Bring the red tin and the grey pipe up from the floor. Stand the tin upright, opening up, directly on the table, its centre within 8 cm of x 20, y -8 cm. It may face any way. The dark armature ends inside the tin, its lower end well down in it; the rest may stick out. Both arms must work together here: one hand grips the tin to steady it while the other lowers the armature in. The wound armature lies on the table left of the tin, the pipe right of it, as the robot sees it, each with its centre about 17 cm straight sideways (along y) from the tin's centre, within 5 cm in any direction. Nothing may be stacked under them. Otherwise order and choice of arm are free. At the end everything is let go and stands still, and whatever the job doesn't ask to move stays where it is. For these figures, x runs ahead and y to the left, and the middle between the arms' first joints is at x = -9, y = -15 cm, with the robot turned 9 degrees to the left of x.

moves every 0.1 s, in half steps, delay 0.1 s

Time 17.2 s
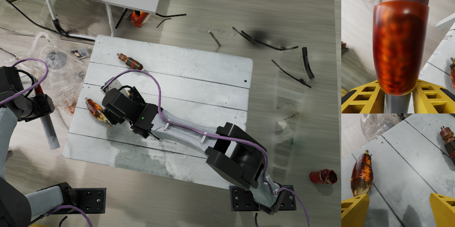C575 R458706315454572552575501566075 L399702307490596528593500535029

R508460499500494500500 L500504497
R510460500 L500502497
R510460500
R509462502
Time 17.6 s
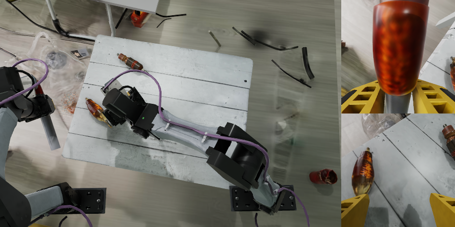C575 R458705314454573550574501567075 L399702307490596527593500536029

R505472504
R502488504
hold
R497504500
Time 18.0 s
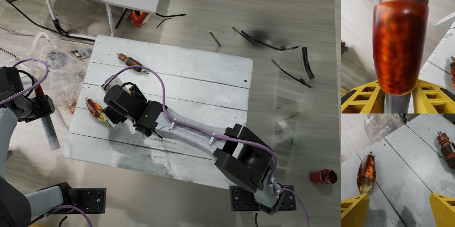C575 R460701314452572550573502568075 L399702307490596527593500536029

R496502502
R495500504
R495500504
R495500504
